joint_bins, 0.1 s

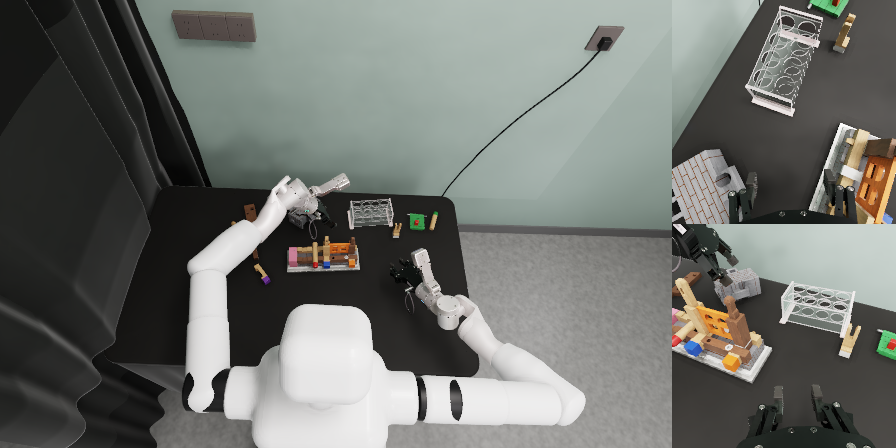R joints 9 81 -41 -119 67 2 -8, 452 -227 141, 79 45 -42, 50 -87 0, 29. L joints -86 12 94 -47 -54 44 -37, 625 10 150, 29 -43 -86, -86 -50 -4, 70. Camera -137 -11 1309, 53 0 -85, 3 -100 3

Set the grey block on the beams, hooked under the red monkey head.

128 128 128 128 128 128 128 109 132 132 123 129 124 128 138 255
